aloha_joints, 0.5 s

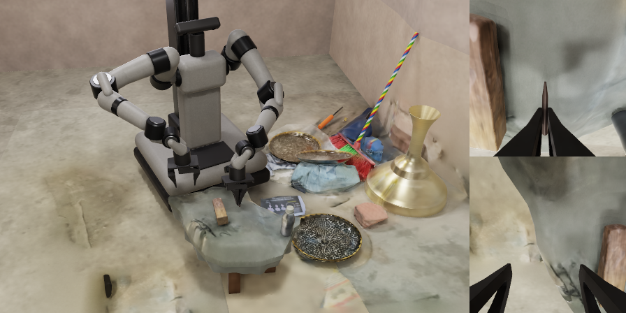R joints -51 74 -46 -112 -23 -45 -74, 395 -247 358, 4 2 -100, 34 94 3, 61. L joints -55 1 -49 -67 -62 -54 -70, 511 -101 303, 22 -9 -97, 22 97 -4, 5. Camera 1642 -719 1373, -73 39 -56, 47 88 0
[-0.961, 0.020, -0.855, -1.168, -1.087, -0.942, -1.215, 0.06, -0.882, 1.300, -0.803, -1.955, -0.398, -0.778, -1.284, 0.68]

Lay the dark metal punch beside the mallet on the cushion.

[-0.951, -0.002, -0.843, -1.128, -1.141, -0.951, -1.186, 0.00, -0.882, 1.300, -0.803, -1.955, -0.398, -0.778, -1.284, 0.69]
